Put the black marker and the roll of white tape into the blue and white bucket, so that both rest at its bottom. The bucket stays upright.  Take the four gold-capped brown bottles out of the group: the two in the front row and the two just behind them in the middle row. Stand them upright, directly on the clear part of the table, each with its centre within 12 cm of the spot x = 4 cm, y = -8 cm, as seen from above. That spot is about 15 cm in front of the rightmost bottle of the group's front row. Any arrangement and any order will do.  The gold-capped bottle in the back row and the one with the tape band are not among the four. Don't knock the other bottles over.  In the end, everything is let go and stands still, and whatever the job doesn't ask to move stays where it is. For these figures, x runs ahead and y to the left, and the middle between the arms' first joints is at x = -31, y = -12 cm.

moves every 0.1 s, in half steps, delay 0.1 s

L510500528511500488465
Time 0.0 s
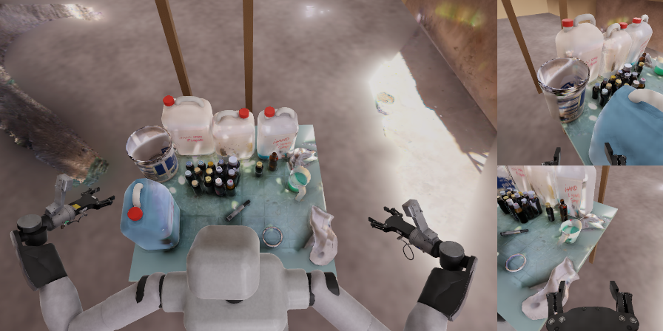C561 R616752339456558569585501553070e601722228 L357751359539558571587500451071e371733244

L520502555520500475465
L524508564519500472477
L525506565520500475494e491500532
L528504565518502476500e487494533
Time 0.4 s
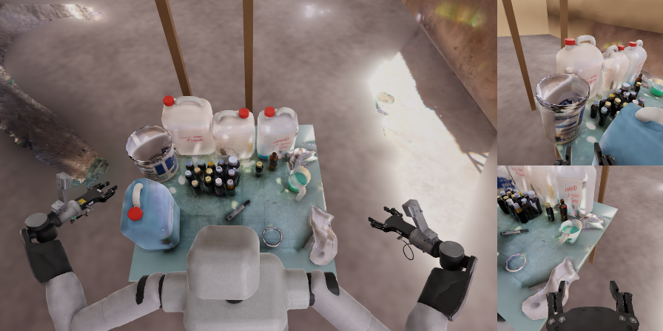C561 R616752339456558569585501553070e601722228 L361751369548541578587492451036e371736248

L529512561514504478500
L534510562513504479500
L536508561510504482500
L540506557506506487500
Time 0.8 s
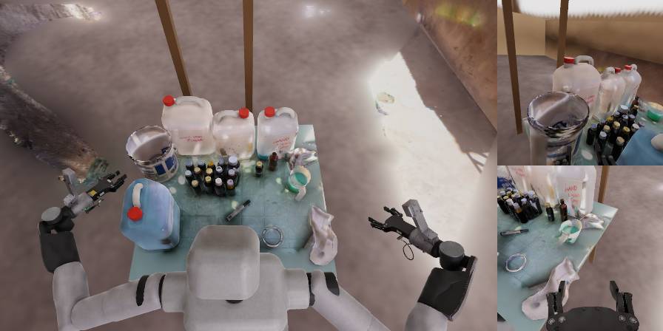C561 R616752339456558569585501553070e601722228 L368752382555524580584484447036e369736256

L545504555502508489500
L550502549497512495500
L554502545493514502500
L557502535485514511500
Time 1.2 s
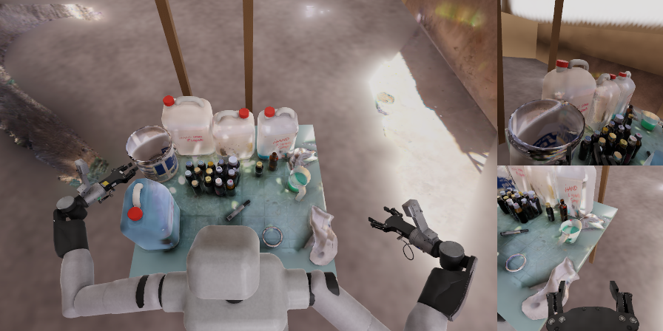C561 R616752339456558569585501553070e601722228 L378754392562521576579478442036e368737266

L563502526478516516500
L561498516477518520500
L556496509477518523500
L548494503476516524500
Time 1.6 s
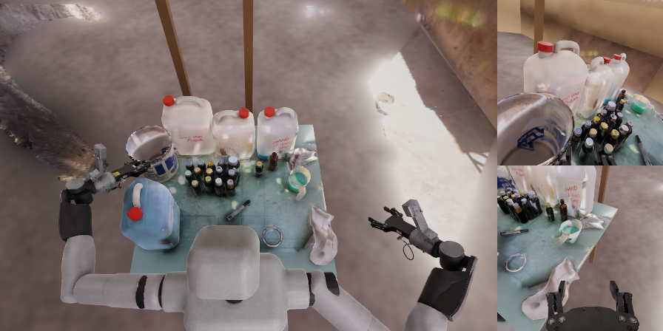C561 R616752339456558569585501553070e601722228 L389757396566540564575477437036e367733275

L545492497476516524500
L543492493478516526500
L543494493479514524500
L549498493477514523500
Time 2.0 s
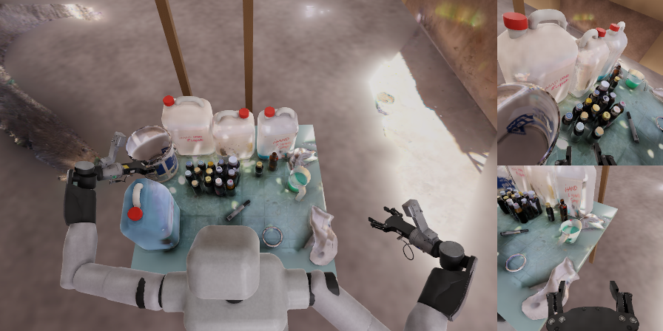C561 R616752339456558569585501553070e601722228 L398758394562563547572478434036e367728283

L550500491478514526500
L554504487478516526500e506462548
L559508485479516524500e507458546
L557518481479512527500
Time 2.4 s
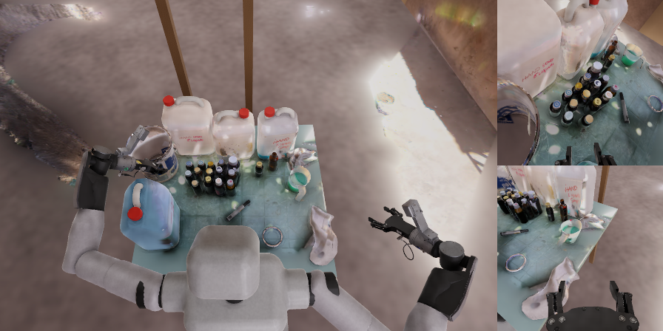C561 R616752339456558569585501553070e601722228 L407760391553580528569478431036e369724293

L562522478480512525500
L565526477484512521500
L560530478487510521500
L559532475487508518500
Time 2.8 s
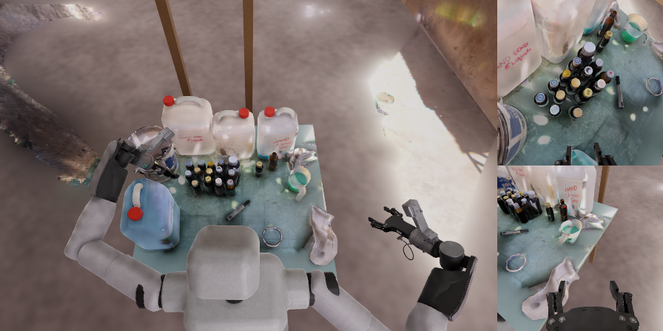C561 R616752339456558569585501553070e601722228 L419765387540591513568481429036e371718301

L561534474490508515500
L544538475493504520500e509410524
L542540473494504519500
L544540475497504516500
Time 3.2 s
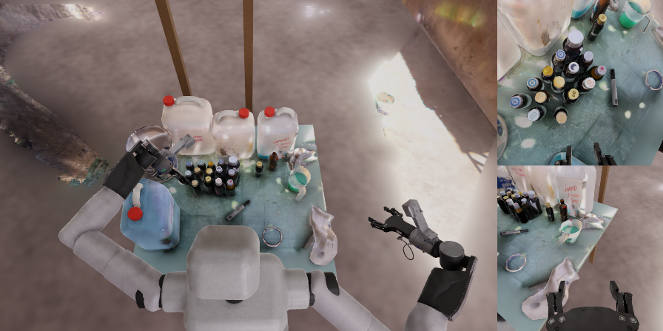C561 R616752339456558569585501553070e601722228 L431773382532595505567482428036e373706307

L547540474497504513500
L548542473498504511500
L548542473499504510500
L549546471501502508500
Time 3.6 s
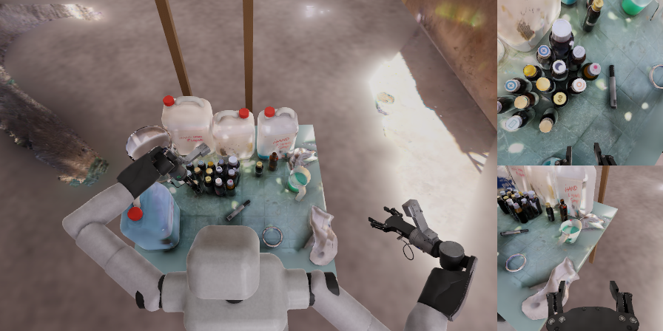C561 R616752339456558569585501553070e601722228 L441781377524597504568487428036e377702312

L548550470500502506500
L551548470500502506500e521504524
L552546471e526492528
L546546472503502505500
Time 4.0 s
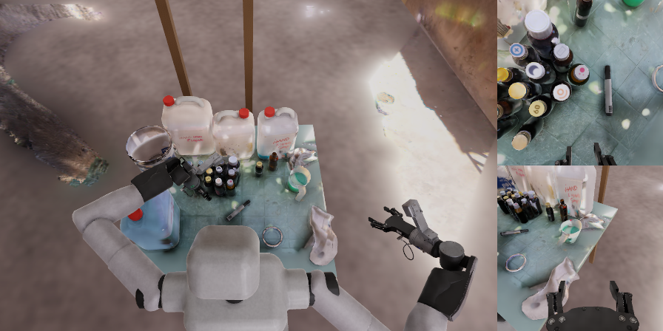C561 R616752339456558569585501553070e601722228 L451790372520598505568490428036e381704316

L545548473506500505500
L549550469506500502500
L549552466504500501500e530506526
L528532477e523492520
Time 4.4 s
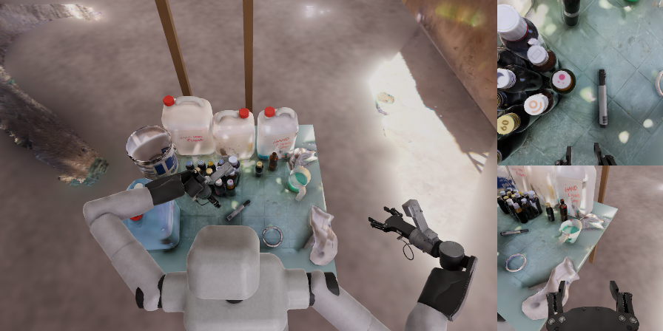C561 R616752339456558569585501553070e601722228 L460800367517598510569495428036e385706321

L522526482502502504500
L525526490506498502500
L530532478
L517522483
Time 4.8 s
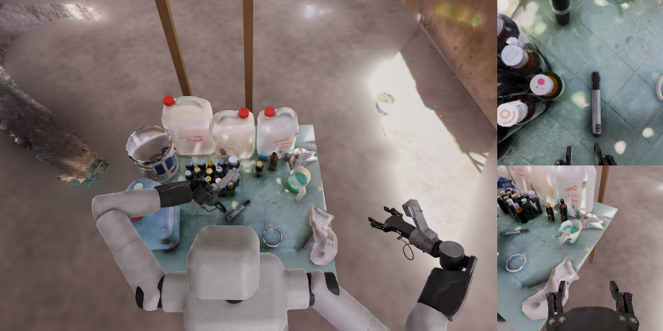C561 R616752339456558569585501553070e601722228 L465805364516598512570498429036e390706324

L515518489503500500500
L514518491
L515518483
L512514489500500500500
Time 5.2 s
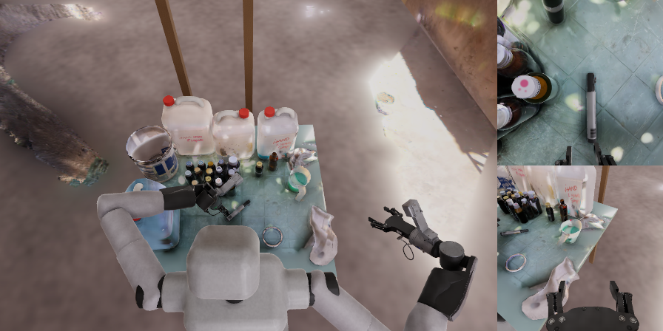C561 R616752339456558569585501553070e601722228 L468809362516598514570499429036e391708326

L511512494
L509512492502500501500
L509512492
L508512491
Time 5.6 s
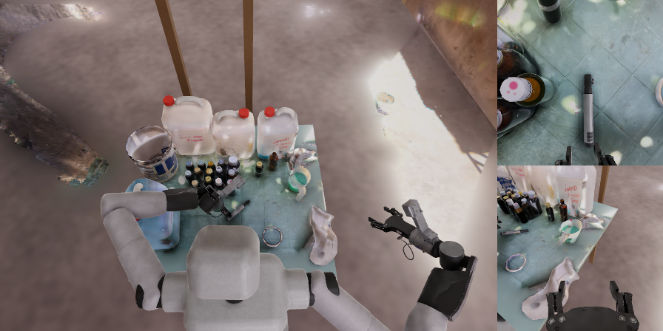C561 R616752339456558569585501553070e601722228 L470811361516598515570500429036e393710327

L507510492501500498500
L504506495
L501504496
hold
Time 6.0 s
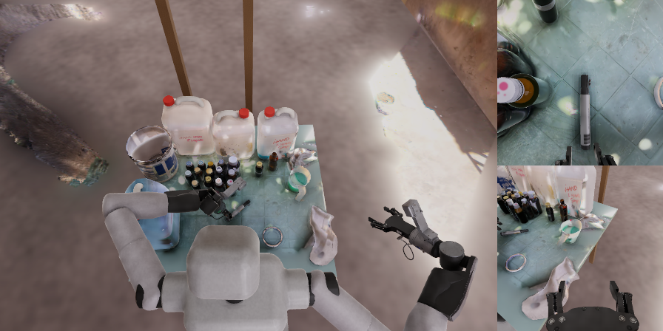C561 R616752339456558569585501553070e601722228 L472812360516597516570500429036e394711327

hold
L502522494
L505538491500502500500
L505540488
L504532493
